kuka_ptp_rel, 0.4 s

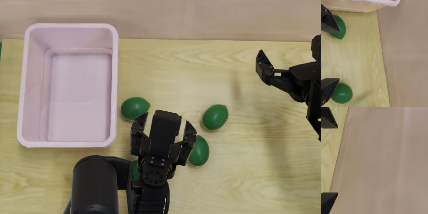R joints 0 -18 -9 -142 -48 83 -23, 477 -228 190, 79 12 -60, 16 -99 1, 108. L joints 6 15 -28 -143 70 74 74, 334 30 135, 67 -16 -72, -25 -97 -2, 85. Camera 178 50 971, 22 -1 -98, -4 -100 0

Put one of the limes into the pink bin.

L: PTP_REL {A1 0.47, A2 0.12, A3 -8.91, A4 4.05, A5 -2.09, A6 -5.42, A7 2.86}
L: GRIP(84.8)
